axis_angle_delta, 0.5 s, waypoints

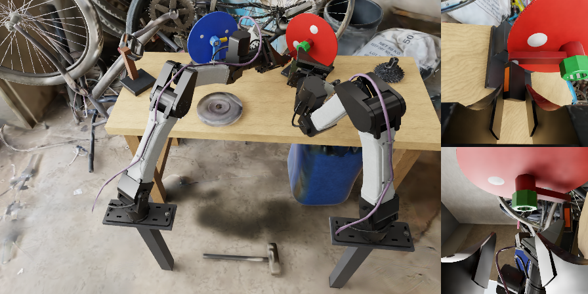R 479 -124 686, 97 -11 20, 22 22 -95, 57. L 551 -73 615, 64 -75 -19, -42 -54 73, 30. Camera -410 -17 1332, 61 12 -78, 12 -99 -6

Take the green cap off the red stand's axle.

right position: 1.7 -0.4 -0.9; rotation: 0.54 0.65 -0.54 2.6; gripper: 5.8
left position: 0.6 1.1 2.1; rotation: 0.45 -0.64 0.62 2.5; gripper: 0.0
